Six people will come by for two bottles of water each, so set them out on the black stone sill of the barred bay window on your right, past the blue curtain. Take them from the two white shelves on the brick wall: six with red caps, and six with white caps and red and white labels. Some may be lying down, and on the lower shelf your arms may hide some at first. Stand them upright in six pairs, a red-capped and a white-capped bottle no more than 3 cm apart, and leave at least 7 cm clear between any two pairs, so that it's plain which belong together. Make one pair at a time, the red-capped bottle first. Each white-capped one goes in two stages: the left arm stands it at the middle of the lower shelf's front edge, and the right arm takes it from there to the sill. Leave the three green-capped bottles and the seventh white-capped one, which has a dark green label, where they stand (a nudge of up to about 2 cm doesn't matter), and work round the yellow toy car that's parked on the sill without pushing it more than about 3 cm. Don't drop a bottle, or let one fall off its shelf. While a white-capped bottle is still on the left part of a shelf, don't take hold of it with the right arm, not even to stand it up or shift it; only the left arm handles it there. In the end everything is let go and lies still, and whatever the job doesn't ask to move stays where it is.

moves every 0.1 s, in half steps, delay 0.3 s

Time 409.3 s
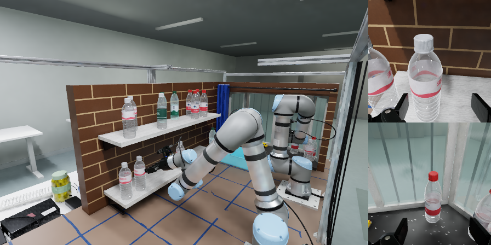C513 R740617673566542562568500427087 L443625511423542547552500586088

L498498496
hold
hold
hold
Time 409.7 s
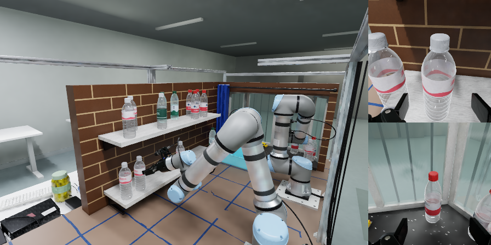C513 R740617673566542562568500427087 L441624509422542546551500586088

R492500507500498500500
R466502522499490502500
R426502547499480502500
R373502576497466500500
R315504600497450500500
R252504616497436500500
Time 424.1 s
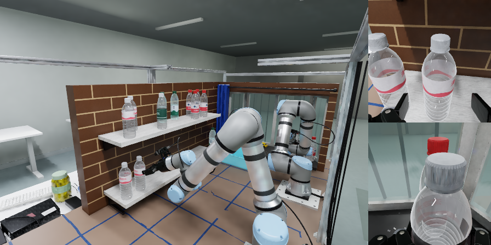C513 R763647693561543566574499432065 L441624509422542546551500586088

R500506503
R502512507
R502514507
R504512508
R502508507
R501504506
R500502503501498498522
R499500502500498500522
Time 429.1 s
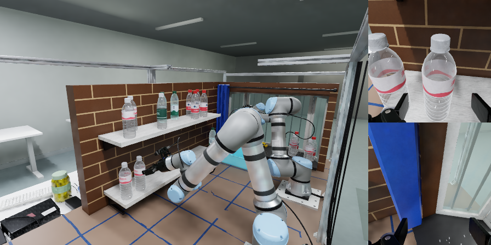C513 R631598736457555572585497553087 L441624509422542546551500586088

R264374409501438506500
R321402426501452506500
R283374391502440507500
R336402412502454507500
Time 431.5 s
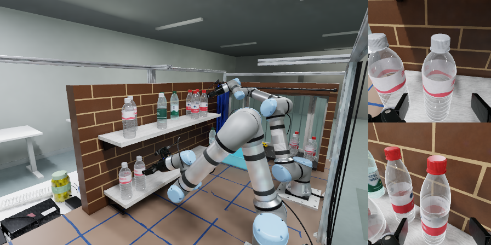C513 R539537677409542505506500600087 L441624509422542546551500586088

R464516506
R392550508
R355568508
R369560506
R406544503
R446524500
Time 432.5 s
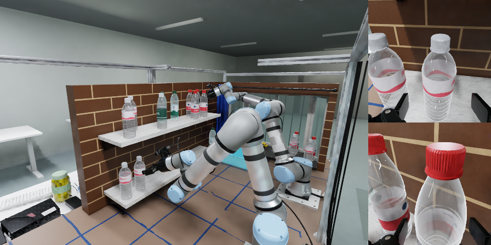C513 R521546677409542505506500600087 L441624509422542546551500586088

hold
hold
hold
R502498501500500500460
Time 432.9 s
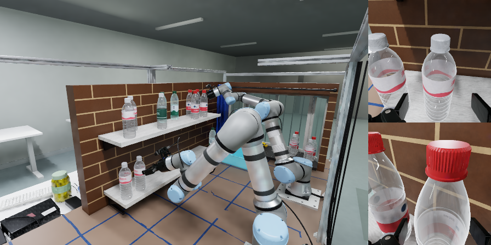C513 R520546677409542505506500600087 L441624509422542546551500586088

R502500501500500500460
R502500501500500500460
hold
R502500501500500500460
R502500501500500500460
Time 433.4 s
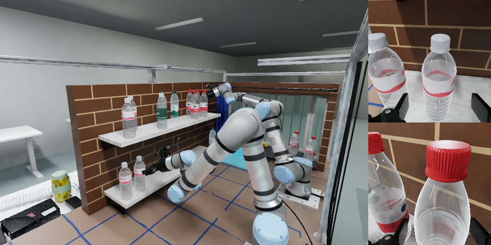C513 R520546677409542505506500600080 L441624509422542546551500586088

R507482500500500500460
R513464499501500498460
R524464498501500498460
R532466496
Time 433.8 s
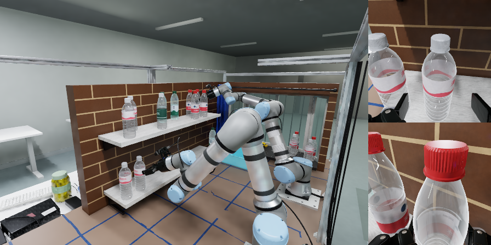C513 R520546677409542505506500600061 L441624509422542546551500586088

R541474495
R545482493
R548490493
R549494494
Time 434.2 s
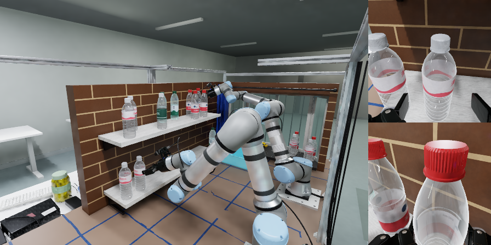C513 R523543678410543505506500600061 L441624509422542546551500586088

R546494494
R546494494
R546494494
R546494494
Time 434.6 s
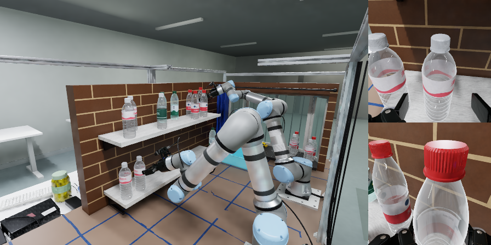C513 R529542677410543505506500600061 L441624509422542546551500586088

R548494493
R549496494
R549496494
R546496494
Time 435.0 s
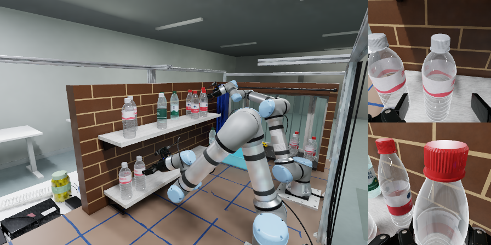C513 R534542677410543505506500600061 L441624509422542546551500586088

R545496493
R545494493
R546494494
R548494495
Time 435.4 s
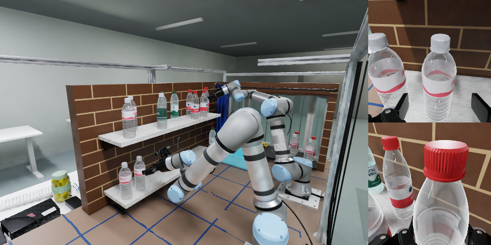C513 R539542677410543505506500600061 L441624509422542546551500586088

R549496494
R549496494
R545496493
R545496493
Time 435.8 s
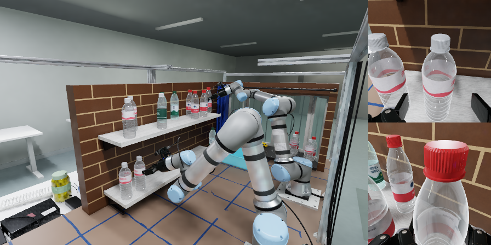C513 R546542676410543505506500600061 L441624509422542546551500586088

R546496494
R546496494
R548496495
R548494495
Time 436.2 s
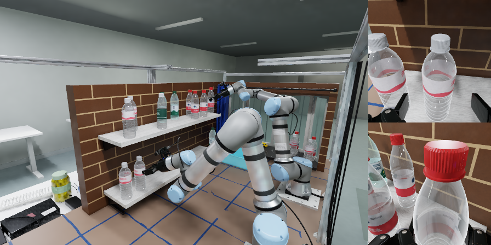C513 R551542676410543505506500600061 L441624509422542546551500586088

R549494494
R545494493
R565476493
R583456491
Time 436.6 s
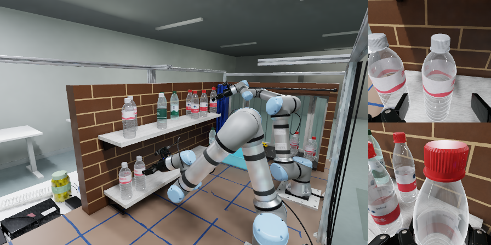C513 R557541676410543505506500600061 L441624509422542546551500586088

R603438491
R616424491
R621416490
R625412488
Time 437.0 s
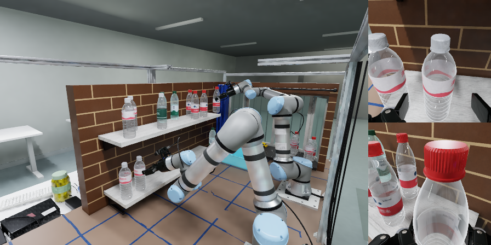C513 R564540675410543505506500600061 L441624509422542546551500586088

R594432490
R564450490
R535470493
R518482496
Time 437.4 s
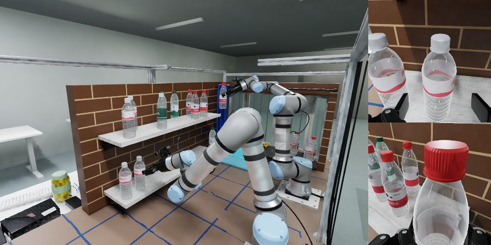C513 R578531674410543505506500600061 L441624509422542546551500586088

R508488496
R502492497
R500494497
R498496499
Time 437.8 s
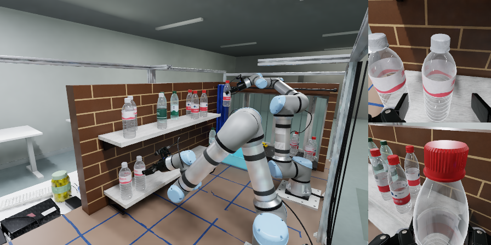C513 R585526674410543505506500600061 L441624509422542546551500586088

hold
hold
hold
hold
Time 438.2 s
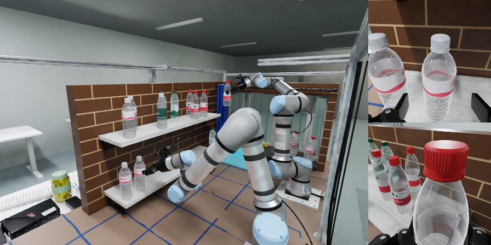C513 R585526673410542505506500600061 L441624509422542546551500586088

hold
R502508504498502499490
R514526518498506496490
R532552538496512492490
R554586565493522485490
R581618589494532478490
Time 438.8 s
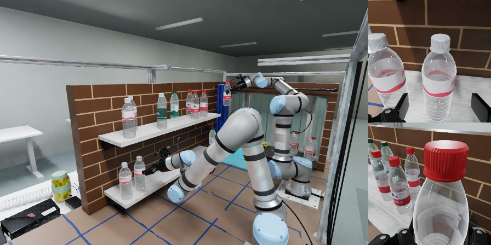C513 R585526674410542506506500600061 L441624509422542546551500586088

R607648611492542474490
R637674628491552469490
R613640603493542475490
R634654608492550474490
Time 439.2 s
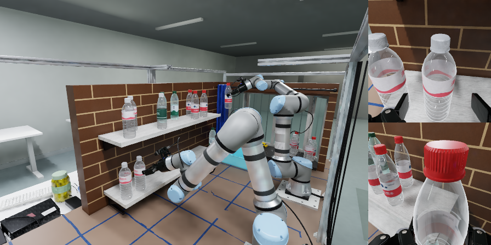C513 R591537682414549513516501599061 L441624509422542546551500586088

R657666610492558474490
R631634588495548479490
R659652594494558478490
R685664593495566476490
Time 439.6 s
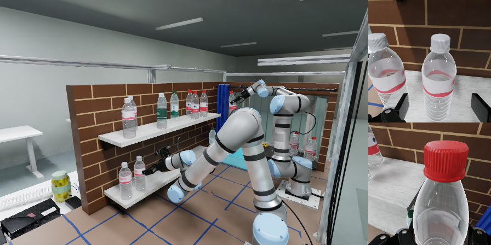C513 R607555696424559528535502594061 L441624509422542546551500586088

R653632572496554482490
R680646569497566480490
R701650560500574483490
R664618543501560486490
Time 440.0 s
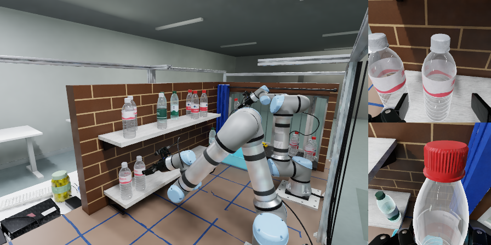C513 R626574707439566543557499582061 L441624509422542546551500586088

R686624537502568487490
R698622524504572488490
R717626512507580488490
R726622496508584489490
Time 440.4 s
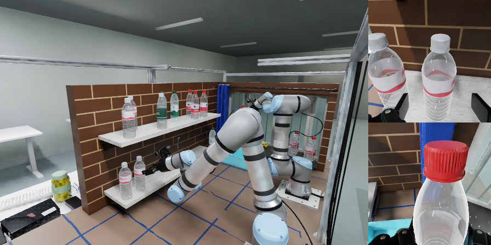C513 R646590714457570557577495564061 L441624509422542546551500586088

R717610481511584491490
R698592469512576494490
R670574464512568494490
R639556463511554495490
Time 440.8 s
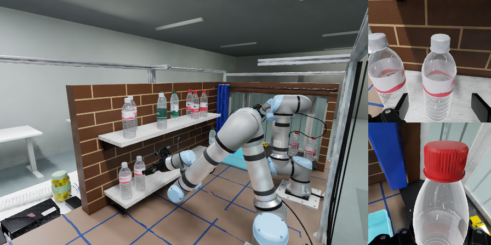C513 R672605716481570569593490536061 L441624509422542546551500586088

R600538469508540499490
R565524478506526499490
R538514486503516500490
R521508491501508498490
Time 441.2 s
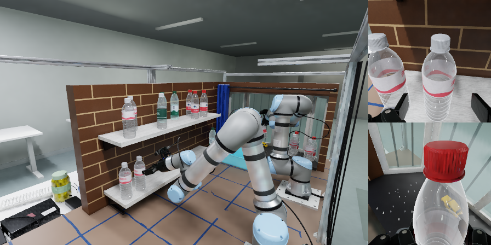C513 R691614712502566575599486509061 L441624509422542546551500586088

R512504494
R508502496
R506502499
R504500498
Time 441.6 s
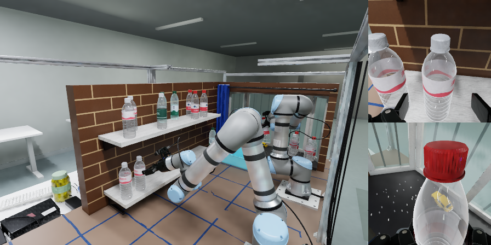C513 R695615710507565576599486503061 L441624509422542546551500586088

hold
hold
hold
hold
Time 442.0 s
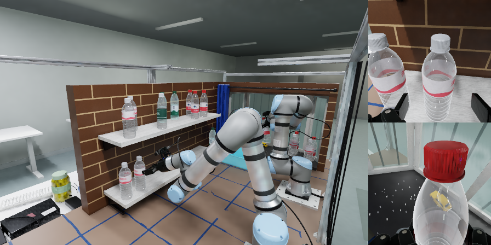C513 R696615710507565576599486503061 L441624509422542546551500586088

R512506511502504501490
R547520537504518501490
R597542574512536501490
R654568608519556501490
R702596628527574500490
R668584603524562501490
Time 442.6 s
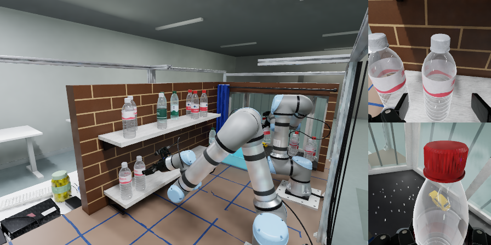C513 R699616712510564576599486499061 L441624509422542546551500586088

R685602596530570502490
R689616581535574503490
R694630567539578504490
R679630547541574505490
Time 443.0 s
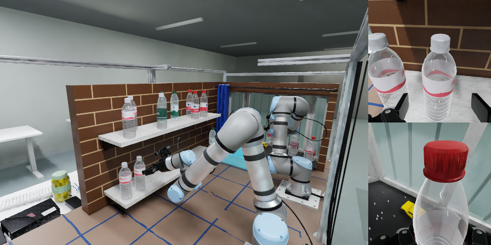C513 R718625725529558576596487474061 L441624509422542546551500586088

R640608528535558503490
R592576513525540503490
R554546505514522501490
R528526503507512500490
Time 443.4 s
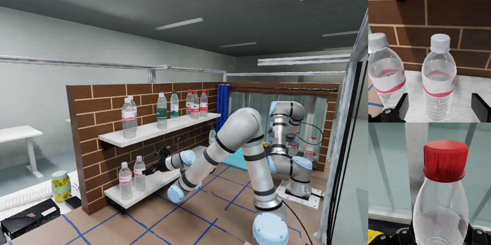C513 R742641734553546571581496442061 L441624509422542546551500586088

R513512502504506501490
R506506502
R502504501
hold
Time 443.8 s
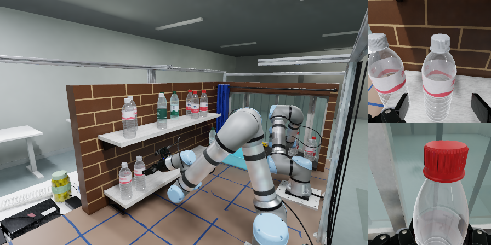C513 R749646734559543568576499435061 L441624509422542546551500586088

hold
hold
hold
hold
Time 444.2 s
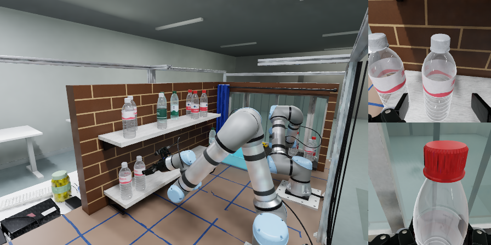C513 R749647734560542568575500434061 L441624509422542546551500586088

hold
R499504502
R499508502
R499512502
R499514502
R499510502
R499508502
R498504499500500500527
R498502499500500500527
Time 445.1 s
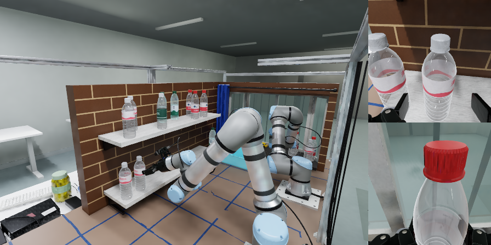C513 R749648735560542568575500434061 L441624509422542546551500586088

R498502499500500500527
R498502499500500500527
R474476471500500500527
R448454442498500499514
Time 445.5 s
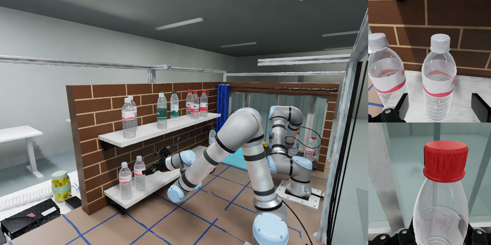C513 R749649735560542568575500434061 L441624509422542546551500586088

R425428416
R411410398
R427428417
R449448441
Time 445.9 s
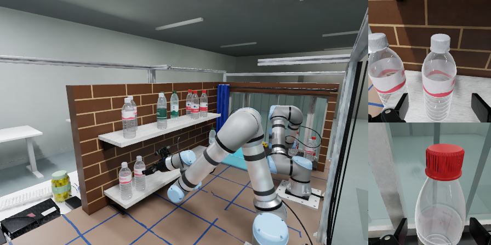C513 R746647732560542568575500434087 L441624509422542546551500586088

R472470464
R486486482
R494494491
R498496496
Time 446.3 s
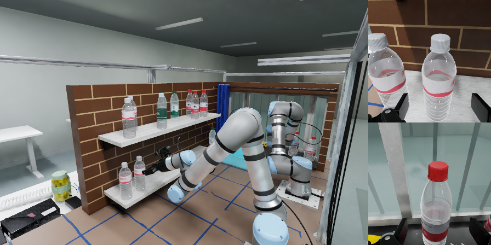C513 R737637721560542568575500434087 L441624509422542546551500586088

hold
hold
hold
hold
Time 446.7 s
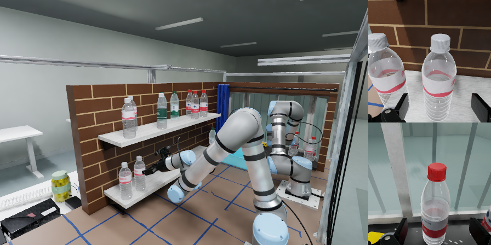C513 R736636720560542568575500434087 L441624509422542546551500586088

hold
hold
hold
L467516521
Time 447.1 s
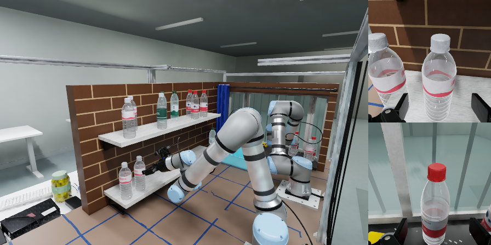C513 R736636720560542568575500434087 L441624509422542546551500586088

L405550559
L375570580
L391564571
L423548551
L456530530
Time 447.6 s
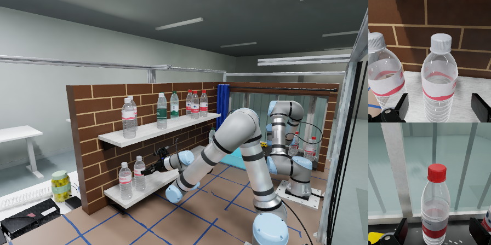C513 R736636720560542568575500434087 L435627512422542546551500586088

L479516515
L490508507
L495504504
hold
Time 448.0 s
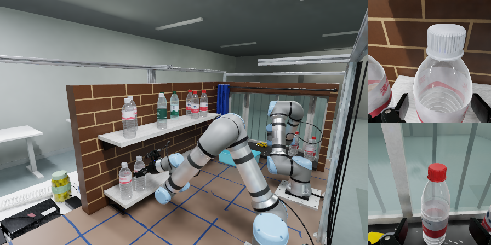C513 R736636720560542568575500434087 L426633518422542546551500586088

hold
hold
hold
hold
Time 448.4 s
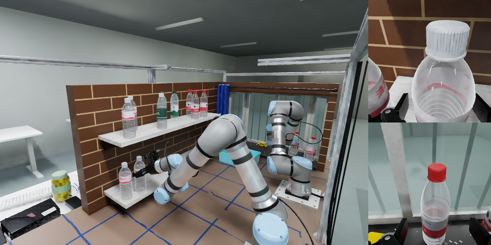C513 R736636720560542568575500434087 L425633519422542546551500586088

L501498498500500500460
L501498498500500500460
L501498498500500500460
hold
L500498500500500500460
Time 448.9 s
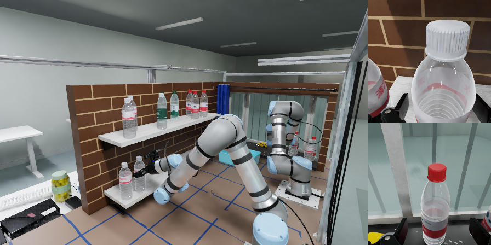C513 R736636720560542568575500434087 L425633519422542546551500586088

L500500500500500500460
L504482498500500500460
L509464494500500500460
L520464490
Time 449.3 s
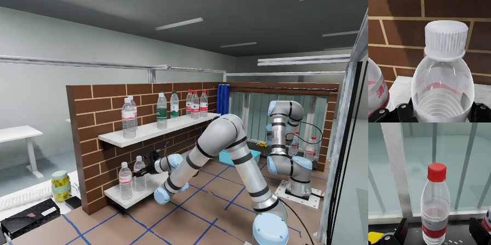C513 R736636720560542568575500434087 L426633519422543546551500586064

L527468483
L531478481
L552468469
L572452459
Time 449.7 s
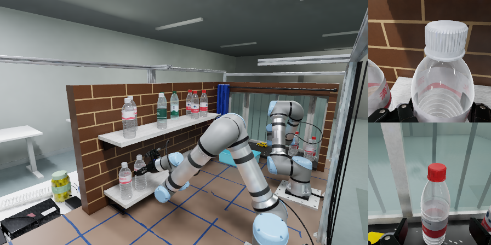C513 R736636720560542568575500434087 L427631518422543546551500586064

L589436449
L600426442
L608420437
L609418436
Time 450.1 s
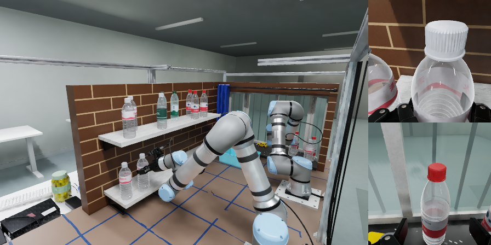C513 R736636720560542568575500434087 L434626514422543546551500586064

L585438451
L558458468
L533476482
L516488492
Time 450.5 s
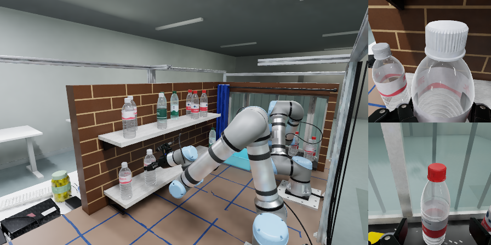C513 R736636720560542568575500434087 L445618507422543546551500586064

L508494496
L503496500
hold
hold
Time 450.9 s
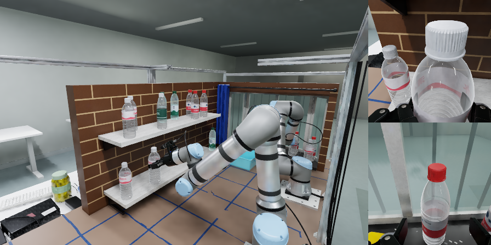C513 R736636720560542568575500434087 L451614504422543546551500586064

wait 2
L498502523500502500490
L505508585500510500490
L519520675500520500490
L550538774500532500490
L549536741500528500490
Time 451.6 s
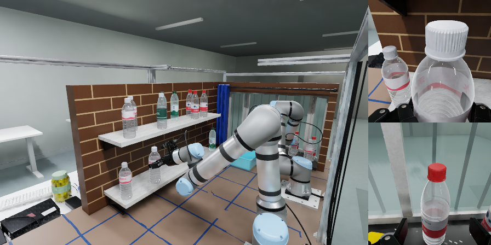C513 R736636720560542568575500434087 L451613506422542547551500586064

L590554801500534500490
L577544727500526500490
L621562775500530500490
L599550706500522500490
